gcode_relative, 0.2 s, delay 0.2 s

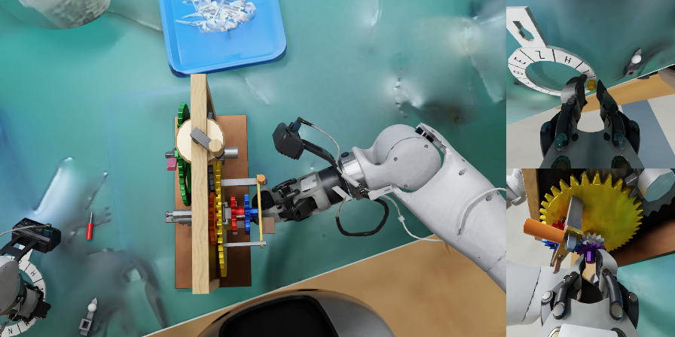R 302 -24 126, -6 98 -20, 53 -13 -84, 18. L 271 375 50, -20 11 -97, -58 -81 3, 15. Camera 233 5 946, 17 -5 -98, -30 -96 0

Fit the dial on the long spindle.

T1 G91 G1 X0.0 Y0.0 Z0.0 A0.0 B0.0 C0.0 S14.1
T2 G91 G1 X1.2 Y-16.3 Z13.9 A-6.4 B-2.6 C-3.8 S0.0
